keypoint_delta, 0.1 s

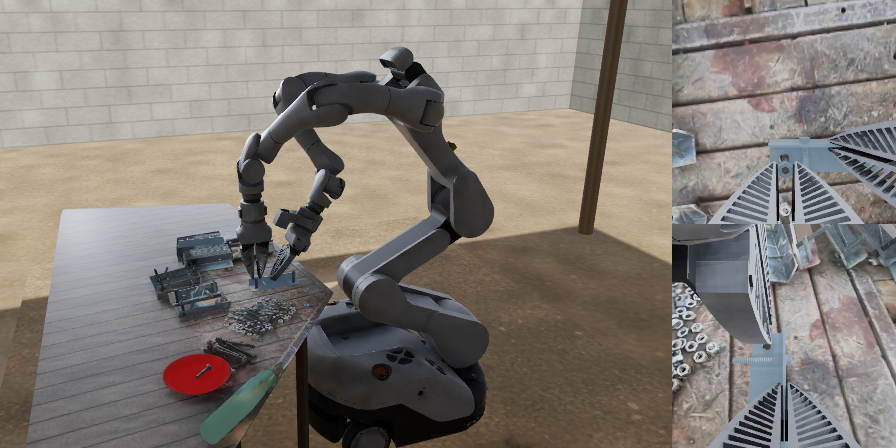R -194 824 1782, -51 84 -20, -36 0 93, 3. L -245 798 1738, 0 100 1, 93 0 36, 14. Base. Camera 854, 0 34 94, 100 0 0

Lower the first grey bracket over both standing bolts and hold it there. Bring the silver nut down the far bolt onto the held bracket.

R500500500498500504501500496 L500505500488501496514501506 B500500500
